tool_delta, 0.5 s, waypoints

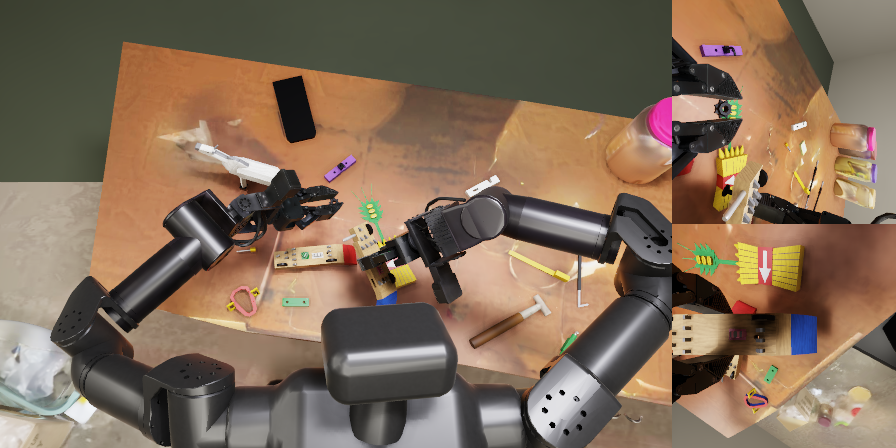R 86 1173 320, -52 85 3, -75 -43 -51, 46. L 6 1161 452, 78 54 33, 40 -1 -92, 23. Camera 1315, 1 95 32, 100 -1 0

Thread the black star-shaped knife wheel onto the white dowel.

R500500500500500500454 L525507478473487525477
